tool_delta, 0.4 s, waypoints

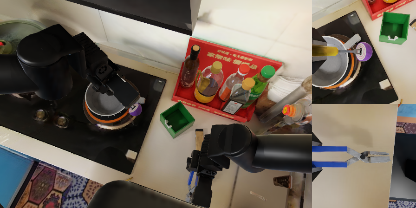R 139 801 88, -5 100 -7, -97 -3 26, 31. L -125 623 309, 10 99 12, -71 16 -69, 17. Camera 886, 0 93 38, 100 0 0

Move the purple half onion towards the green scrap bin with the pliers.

R491468539498534515469 L529482542508538461484
